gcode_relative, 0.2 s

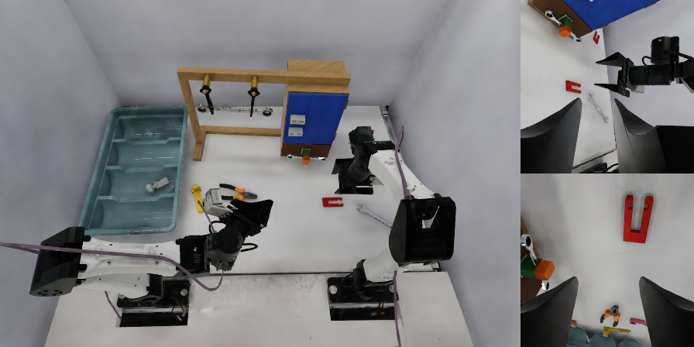R 313 -263 112, 22 -4 -97, -98 2 -22, 65. L 174 -15 240, 92 -38 -11, -10 -48 87, 35. Camera -167 10 942, 53 -2 -85, -2 -100 1

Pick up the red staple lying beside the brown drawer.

T1 G91 G1 X-7.6 Y-10.8 Z-9.1 A0.4 B4.2 C0.2 S65.6
T2 G91 G1 X-0.1 Y-0.5 Z0.8 A0.0 B-0.2 C-0.3 S34.8
